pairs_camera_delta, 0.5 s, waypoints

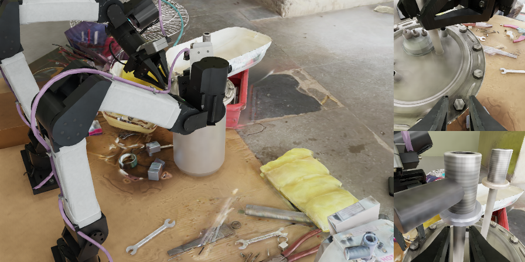R -5 -139 1168, -18 -53 83, 98 -14 13, 17. L -78 -118 1217, 63 77 -11, -66 45 -60, 19. Camera 859, 0 -82 -58

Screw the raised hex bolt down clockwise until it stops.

R: position x=-6 y=-1 z=+2 rotation rx=+0.2 ry=-0.7 rz=-1.2 grip=-17 | L: position x=+4 y=-13 z=-5 rotation rx=-2.1 ry=-19.3 rz=-16.1 grip=+1
